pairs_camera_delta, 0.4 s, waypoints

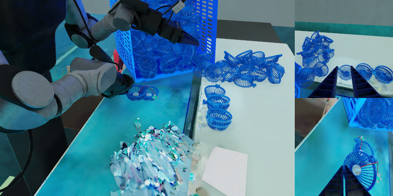R -87 -24 981, 19 13 97, 89 -43 -12, 5. L 184 -209 919, 94 31 14, -5 55 -83, 30. Camera 599, 0 -83 -55

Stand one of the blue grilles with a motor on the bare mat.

R: position x=-21 y=-11 z=-63 rotation rx=+0.2 ry=+3.8 rz=+2.0 grip=-5 | L: position x=+0 y=+0 z=+0 grip=+1
